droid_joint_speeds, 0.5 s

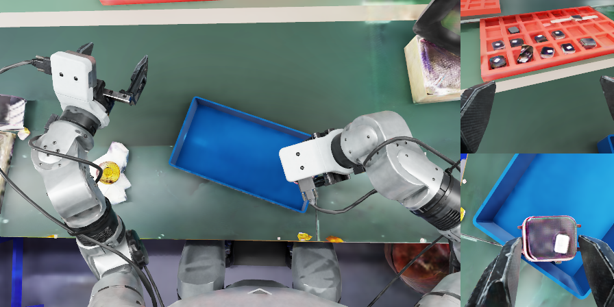R joints -42 -51 43 -22 2 37 75, 218 -78 66, -13 42 -90, 96 28 -2, 44. L joints -27 21 25 -27 4 65 -44, 372 209 169, 92 -27 -30, -28 -96 2, 82. Camera 148 7 700, 14 6 -99, 1 -100 -6

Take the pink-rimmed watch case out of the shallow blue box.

[0.34, -0.52, -0.15, -0.05, 0.27, -0.42, -0.15, 0.75, 0.00, 0.00, 0.00, 0.00, 0.00, 0.00, 0.00, 0.00]
